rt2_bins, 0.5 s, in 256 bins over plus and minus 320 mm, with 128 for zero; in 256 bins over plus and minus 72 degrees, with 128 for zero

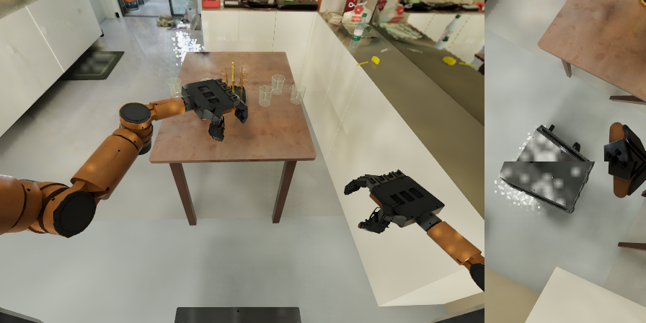R 469 -399 143, -6 15 -99, -94 31 10, 105, tips -94 -59 160, -143 -170 148, -120 -193 145, -37 -91 42, -19 -109 35. L 737 57 262, -2 3 -100, 96 -27 -3, 105, tips -94 60 160, -143 171 147, -119 193 146, -37 91 43, -18 109 35. Base. Head 0 49. Camera 99 3 799, 67 -2 -74, 0 -100 2

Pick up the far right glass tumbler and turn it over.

0 128 128 128 128 128 128 76 128 128 128 128 128 128 128 128 128 128 128 128 128 128 128 124 86 176 99 138 135 79 128 128 128 128 128 128 128 128 128 128 128 128 128 128 128 128 128 128 128 128
